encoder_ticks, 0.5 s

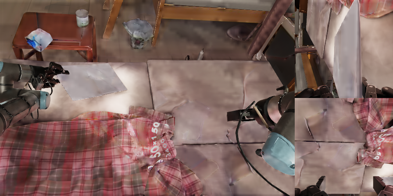R joints 46 -126 111 -95 -71 -42, 376 -422 417, 47 1 -88, -3 100 0, 87. L joints 83 -41 80 -173 -134 -54, 816 207 125, 40 -76 -52, -24 46 -86, 54. Camera -7 1 993, 62 -17 -77, -10 -99 13
2568,610,3311,963,1246,1569,87,2989,1586,2957,81,519,1438,54

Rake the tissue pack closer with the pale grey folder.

2568,610,3311,963,1246,1569,87,2983,1585,2962,146,565,1479,55
